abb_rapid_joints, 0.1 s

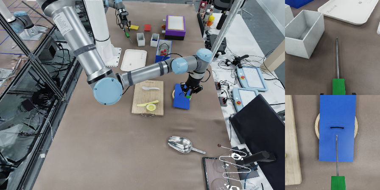R joints 72 -60 79 -95 128 -61, 683 -557 210, -2 -9 -100, 99 -11 -1, 26. L joints 15 -67 -100 -186 -56 -22, 147 381 51, 31 -59 -75, -89 -46 0, 48. Camera 419 -1121 994, -3 57 -82, 100 7 1
T_ROB_R: MoveAbsJ [72.3,-60.0,79.0,-94.7,127.9,-61.0], vmax, fine, tool0;
T_ROB_R: g_MoveTo 26.0;
T_ROB_L: MoveAbsJ [15.2,-67.3,-99.9,-186.3,-55.5,-22.2], vmax, fine, tool0;
T_ROB_L: g_MoveTo 47.7;

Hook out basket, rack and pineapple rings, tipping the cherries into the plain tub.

T_ROB_R: g_MoveTo 0.0;
T_ROB_L: MoveAbsJ [14.4,-69.0,-98.1,-186.8,-56.3,-22.0], vmax, fine, tool0;
T_ROB_L: g_MoveTo 47.6;
